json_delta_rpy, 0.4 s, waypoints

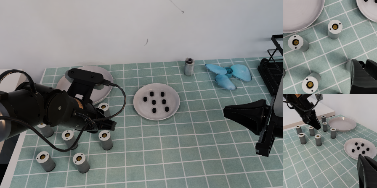R 300 -125 193, 50 80 -32, 85 -53 -1, 0. L 358 162 102, 46 -18 -87, -37 -93 -1, 11. Camera 18 36 566, 67 3 -74, -1 -100 -5

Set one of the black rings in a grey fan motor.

{"right": {"position": {"x": 0.1, "y": -0.1, "z": 0.0}}, "left": {"position": {"x": -68.3, "y": 87.7, "z": -2.7}, "rotation": {"roll": -0.3, "pitch": 0.0, "yaw": 12.3}, "grip": 0.05}}
